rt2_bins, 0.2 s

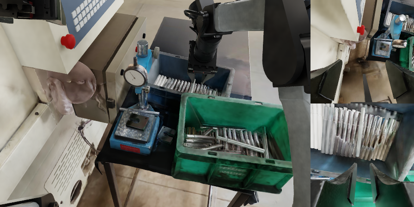R 499 -67 131, 44 -2 -90, -5 -100 0, 25. L 275 257 427, 82 -1 -58, 1 -100 2, 87. Camera -78 37 617, 68 3 -73, 8 -100 3

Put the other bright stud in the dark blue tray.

0 96 111 143 128 124 169 148 128 128 128 128 128 128 0
